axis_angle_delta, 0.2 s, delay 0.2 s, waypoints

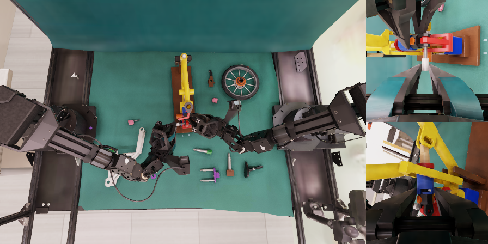R 19 -6 150, 53 79 -30, 24 -48 -85, 27. L -18 43 145, 76 -45 -46, -53 -3 -85, 10. Camera -150 25 793, 22 -2 -97, 0 -100 2

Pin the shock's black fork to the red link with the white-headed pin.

right rotation: 0.80 -0.45 -0.40 0.1; gripper: 0.0
left position: 0.0 -0.8 0.0; rotation: -0.77 -0.63 -0.08 0.1; gripper: 0.0
